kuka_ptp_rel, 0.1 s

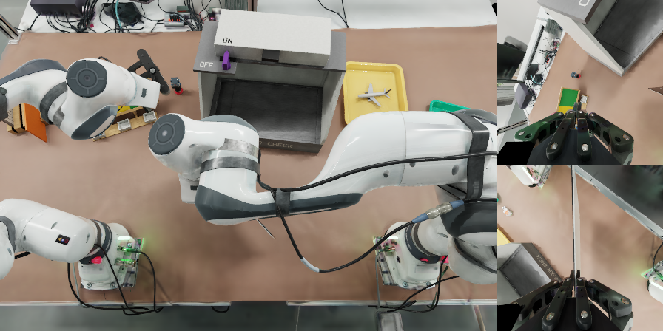R joints 70 21 12 -84 -11 97 -139, 136 98 313, 9 -14 -99, -68 72 -17, 5. L joints -19 -35 -13 -156 19 146 14, 414 338 323, 52 6 -85, -72 -50 -48, 0. Camera -88 16 1042, 35 1 -94, 0 -100 -1

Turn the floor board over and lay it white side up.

R: PTP_REL {A1 -0.03, A2 0.16, A3 0.09, A4 0.20, A5 -0.02, A6 -0.22, A7 -0.17}
R: GRIP(0.4)
